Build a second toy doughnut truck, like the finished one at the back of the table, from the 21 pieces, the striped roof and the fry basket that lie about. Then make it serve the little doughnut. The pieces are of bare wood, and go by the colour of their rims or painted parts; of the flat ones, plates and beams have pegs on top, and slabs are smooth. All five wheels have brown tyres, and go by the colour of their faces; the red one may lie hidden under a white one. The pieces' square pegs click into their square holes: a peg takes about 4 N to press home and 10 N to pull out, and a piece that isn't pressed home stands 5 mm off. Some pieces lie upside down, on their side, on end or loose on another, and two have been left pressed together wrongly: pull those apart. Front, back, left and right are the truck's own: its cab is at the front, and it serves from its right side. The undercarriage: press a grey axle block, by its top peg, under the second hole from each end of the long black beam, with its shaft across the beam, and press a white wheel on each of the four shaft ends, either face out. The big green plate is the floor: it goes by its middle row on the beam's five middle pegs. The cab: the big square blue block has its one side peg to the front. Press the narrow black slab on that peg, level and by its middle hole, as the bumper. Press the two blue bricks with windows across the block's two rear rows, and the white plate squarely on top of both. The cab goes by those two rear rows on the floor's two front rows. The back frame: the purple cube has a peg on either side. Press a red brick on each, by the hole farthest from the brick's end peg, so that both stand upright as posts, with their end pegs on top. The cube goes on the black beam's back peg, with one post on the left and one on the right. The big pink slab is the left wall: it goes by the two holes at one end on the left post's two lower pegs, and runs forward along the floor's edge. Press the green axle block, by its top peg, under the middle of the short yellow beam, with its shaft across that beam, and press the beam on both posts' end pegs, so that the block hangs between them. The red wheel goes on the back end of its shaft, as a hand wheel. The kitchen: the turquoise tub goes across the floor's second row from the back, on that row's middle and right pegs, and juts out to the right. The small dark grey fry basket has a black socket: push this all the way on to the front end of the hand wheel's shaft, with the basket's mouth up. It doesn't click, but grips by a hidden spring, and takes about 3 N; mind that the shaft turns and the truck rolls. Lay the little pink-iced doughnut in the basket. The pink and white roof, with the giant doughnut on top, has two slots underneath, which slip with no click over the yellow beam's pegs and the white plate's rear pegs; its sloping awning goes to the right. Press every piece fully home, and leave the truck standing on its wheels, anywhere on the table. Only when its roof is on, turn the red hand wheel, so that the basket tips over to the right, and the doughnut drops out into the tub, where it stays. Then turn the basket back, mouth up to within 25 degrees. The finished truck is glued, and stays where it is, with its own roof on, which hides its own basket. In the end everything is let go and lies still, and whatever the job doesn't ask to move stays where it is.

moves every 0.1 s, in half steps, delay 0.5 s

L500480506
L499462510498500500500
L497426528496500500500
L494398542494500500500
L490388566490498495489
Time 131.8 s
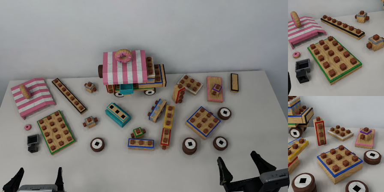C558 R563658296481520596598503519100 L422662288491531595599512506100

L488390583488496491489
L489420590485492487470
L489448590483490483475
L490468582481490481488
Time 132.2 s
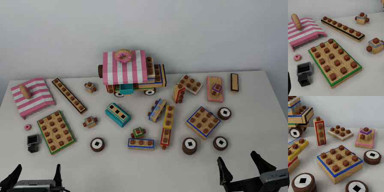C558 R563658296481520596598503519100 L422654291491535593599512505100

L488490581477486483485
L486504583475482481486
L486510567479482483492
L486516567481482487500
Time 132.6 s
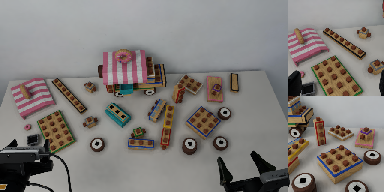C558 R563658296481520596598503519100 L420639304491542590600507507066

L488522571481480487500
L488524575483480487500
L486530575485478489500
L486534577484478491500
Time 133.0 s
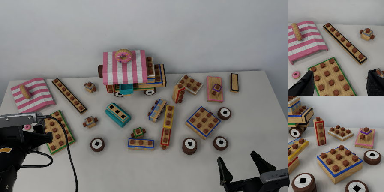C558 R563658296481520596598503519100 L418640318487556582599499516052

L488536579486478493500
L488540577488478495500
L490544576488476495500
L492546574490476497500
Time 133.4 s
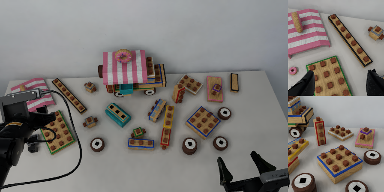C558 R563658296481520596598503519100 L416644328483565574596495526052

L492548572492476500500
L492550572494478500500
L494552570496478500500
L496554568498478502500
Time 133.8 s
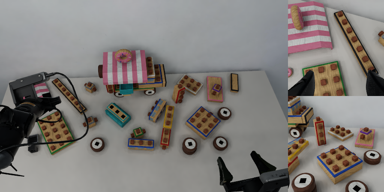C558 R563658296481520596598503519100 L414652340477572566592495538052

L498558566498478502500
L497558564500480504500
L499560560502480504500
L499562558502480504500
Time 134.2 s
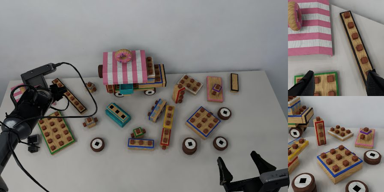C558 R563658296481520596598503519100 L412661352469575559587497550052

L501562556504480504500
L501560552504482504500
L502554544506484506500
L500546536506486506500
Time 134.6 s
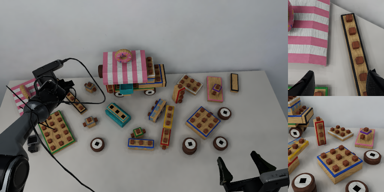C558 R563658296481520596598503519100 L412671362462575554581499559052

L500536530506488504500
L499520520504492504500
L497514516502494502500
L495512514502496502500
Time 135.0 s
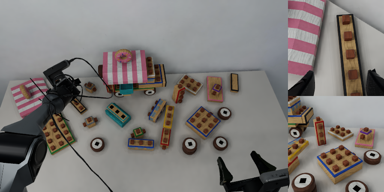C558 R563658296481520596598503519100 L413683370456574551575499566052

L495512514502496502500
L495514514502496504500
L495512514504496504500
L493510512
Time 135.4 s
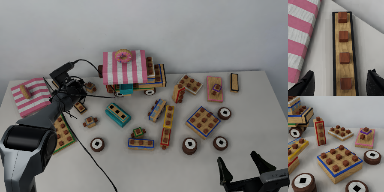C558 R563658296481520596598503519100 L413689374453572551572499569052

L491508512
L491506512
L493502510
L496500506
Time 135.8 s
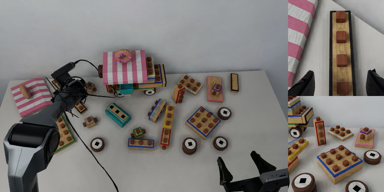C558 R563658296481520596598503519100 L413691375452572550572499570052

L498496506
L496496506
L496496506
L496496506
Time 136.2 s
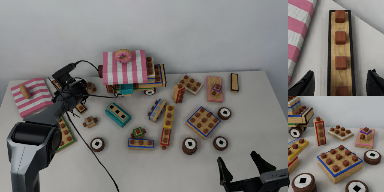C558 R563658296481520596598503519100 L412693376451571550571500570052

L498496506
L498498506
L496498506
L496498504
L496496504
L496496504
L496498504
L496498504
L496496504
L496496504
L498498504
L498498504
L496496504
L496498504
L498496504
L496498504
L496496504
L498496504
L498498504
L494500506
L491502510
L485508517
L477510525504498500500
L475514525
L475518525
L481516523
L483514521
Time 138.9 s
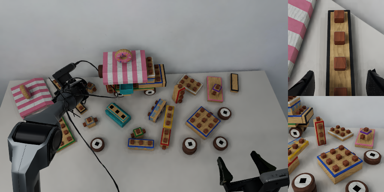C558 R563658296481520596598503519100 L412693377451571551571500570052

L487508517
L489504515
L491500512
L493498510
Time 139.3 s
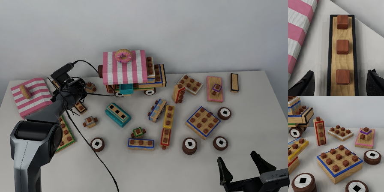C558 R563658296481520596598503519100 L408697380450571550570499572052

L494498508502500502460
L494498506502500502460
L494498506502500502463
L496498506502500502470
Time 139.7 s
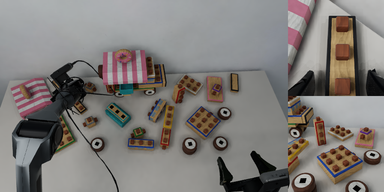C558 R563658296481520596598503519100 L407699381450571550570499571052

L496498506502500502470
L496498506502500502470
L496488506
L496478506
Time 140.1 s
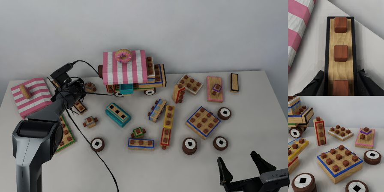C558 R563658296481520596598503519100 L407699382450571550570499571031

L500454500498504498490
L504432492494506498490
L515416477486514491490
L524410465479522489490
L534414460477530485490
L542426456477534483490
L550432459481538481490
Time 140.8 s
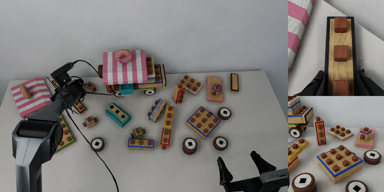C558 R563658296481520596598503519100 L408696381452572550572500569031

L554436459485540481490
L550440457491542485490
L546442454495544488490
L529454445498544496490
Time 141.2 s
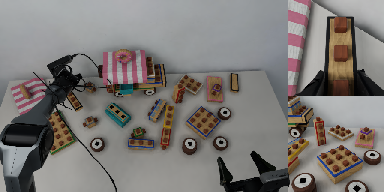C558 R563658296481520596598503519100 L413683376464581547582502558031

L515464439502546500490
L494484432504542508490
L480498431507538514490
L479502447507528512490
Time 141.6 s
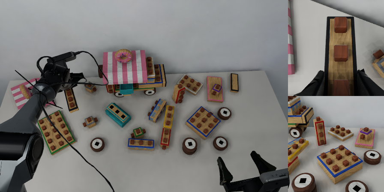C558 R563658296481520596598503519100 L423673369485587547594498535031

L490512465507532510490
L499518480508536508490
L517522511508542500490
L530522538508544494490
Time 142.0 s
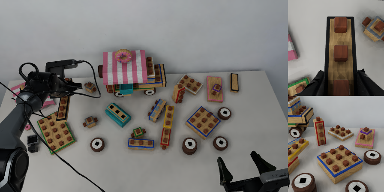C558 R563658296481520596598503519100 L422672358492587548599501514031

L541518564513542489490
L544516580515540487490
L533506566515528489490
L528502568519526489490
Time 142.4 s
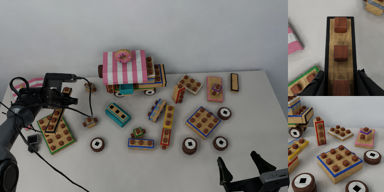C558 R563658296481520596598503519100 L422676353501587550599505491031

L528500568521526489490
L523498559519522489490
L519498555517518491490
L517496549517516491490
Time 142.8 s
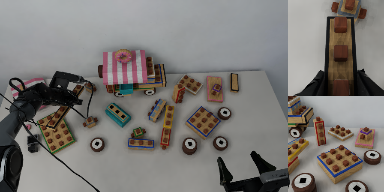C558 R563658296481520596598503519100 L429680362516584552596500471031

L516496545516514493490
L514496537514514493490
L509494526510508495490
L505498518506504494490
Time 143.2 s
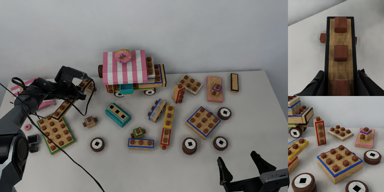C558 R563658296481520596598503519100 L433682372527578557591498459031

L503502514506502496490
L503504512504502496490
L501506512506502496490
L501506510504502496490
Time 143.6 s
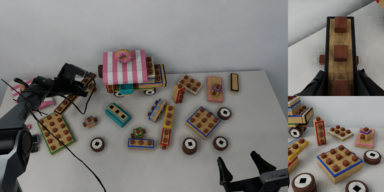C558 R563658296481520596598503519100 L435683378533573560588500452031

L499506510
L500502508
L498498506
L498494506
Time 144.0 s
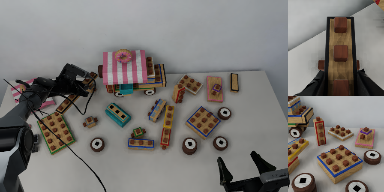C558 R563658296481520596598503519100 L436685379535572560587500451031

L498492506
L496492506
L496492506
L496492506
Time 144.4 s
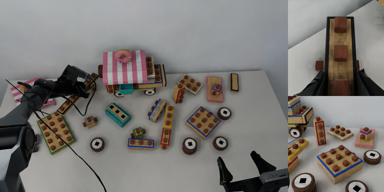C558 R563658296481520596598503519100 L436687379536571560586499449031

L496492506
L498492506
L498494506
L500494504
L500494504
L500496504
L500496504
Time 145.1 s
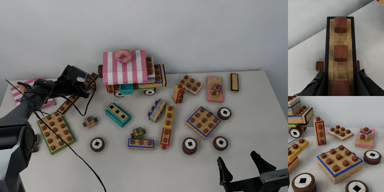C558 R563658296481520596598503519100 L436687379536571561587499450031

L500494504
L500494504
L500496504
L500496504
L500496504
L500496504
L500496504
L500496504
L498496504
L500496502
L500496502
hold
L498500502
L498504502500498500490
L498506502
L498506502
L498504500
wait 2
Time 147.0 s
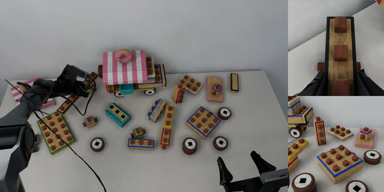C558 R563658296481520596598503519100 L436686379536571561587499450031

hold
L500504500498498500490
L500506498
L500508498
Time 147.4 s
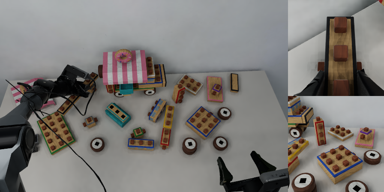C558 R563658296481520596598503519100 L436687380536571561587499450031

L500508498
L500510498
L502510496
L502510496496500500490
L502510496
L502510496
L502510496
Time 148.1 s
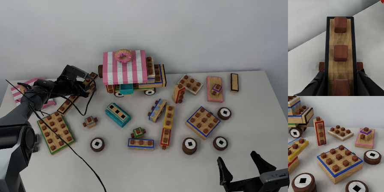C558 R563658296481520596598503519100 L435687380535571561587499451031

L500500500500500500490
hold
hold
hold
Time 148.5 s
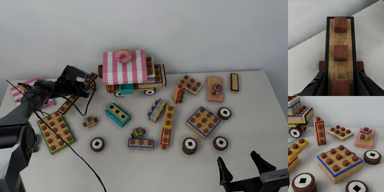C558 R563658296481520596598503519100 L435688380535571561587498452031

L500496500
L500492500
L500492498
L502492498
L502494498
L502496498
L502496498
L502494498
L504496496
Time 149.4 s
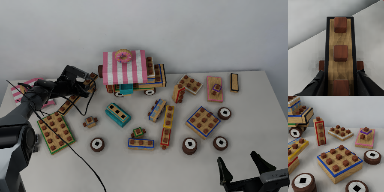C558 R563658296481520596598503519100 L435688380535571561588498452031

L502496498
L502496498
L504496496
L502496496
L502496498
L502496498
L504496496
L502496496
L502496498
L502496496
L504496496
L502496498
L502494498
L502494498
L502496498
L504496496
L502496496
L502496498
L502496498
L504496496
L502496496
L502496498
L504494496
L506492494
L506494494
L504494494
L504494496
L504494496
L504492496
L506492496
L506494496
L506494496
L504494496
L504494496
L506494496
L506494496
L504492496
L504492496
L506494496
L506494496
L504494496
L504494496
L504494496
L506494496
L506494496
L504494496
L504494496
L504494496
L504494498
L504494498
L504496498
L504496498
L504498498
L504500498
L504500496
L504502496
L504504496498500500490
L504502498
L504502500
L504504500
L504504498
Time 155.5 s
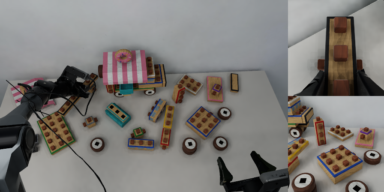C558 R563658296481520596598503519100 L435688379535571561588498452031

L504502498
L504502500
L504502500
L504504498
L504504498
L504504500
L504502500
L504502498
L504502498
L504502500
L504504498
L504504498
L504502500
L504502500
L504504498
L504504498
L504504498
L504502500
L504502500
L504502500
L502504498
L502502500
L502500498
L502496498502500500490
L502500498
L502502500
L504512494498502500490
L505526488494502500490
L505538480492502500490
L505550476490504499490
L506564468484504501490
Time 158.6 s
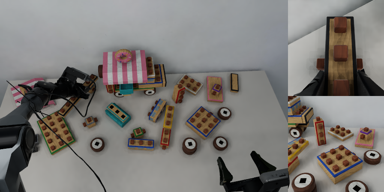C558 R563658296481520596598503519100 L435689379535571561588498452031

L506578458480504501490
L507590452476504501490
L507598446474506501490
L507592450476506501490
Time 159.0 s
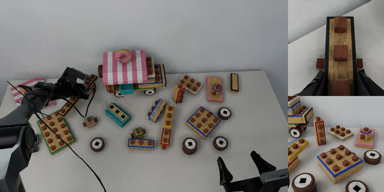C558 R563658296481520596598503519100 L435689379535571561588498452031

L506588454478506501490
L505554474486504499490
L504522494496502500490
L502506502498500500490
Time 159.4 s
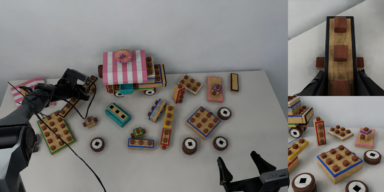C558 R563658296481520596598503519100 L435691378534571561588499452031

L502494508502500498490
L502496506
L502500504
L504500504
L504500504
L504500504
L504500504
L504500504
L504500502
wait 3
R500480504 L502486498
